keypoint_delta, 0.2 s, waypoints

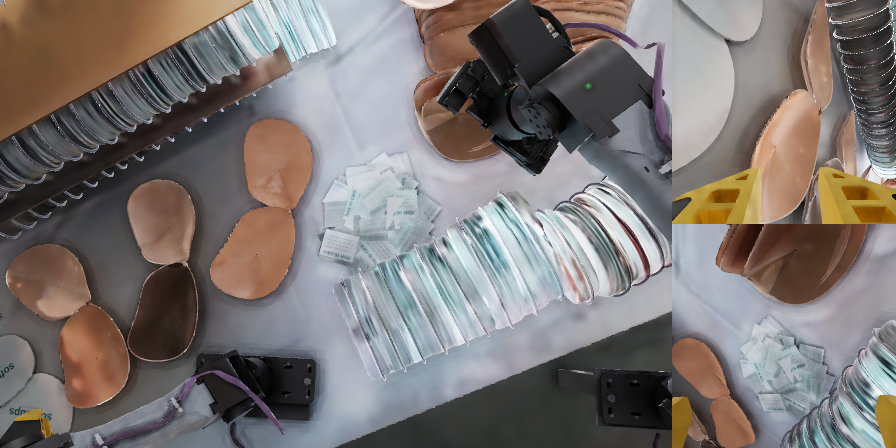R 70 700 280, -26 93 26, 76 37 -54, 92. L -618 841 -105, -18 49 85, 19 -83 52, 25. Camera 932, -17 96 22, 98 17 0

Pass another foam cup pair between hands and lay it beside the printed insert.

done
